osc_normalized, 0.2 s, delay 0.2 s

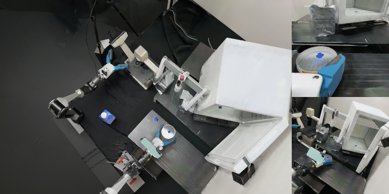R 344 4 18, 98 -5 -17, -5 -100 1, 93. Camera 198 68 1409, 15 15 -98, 71 -71 0

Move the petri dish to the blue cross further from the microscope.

[-0.005, 0.002, -0.015, 0.007, 0.023, -0.002, -0.49]
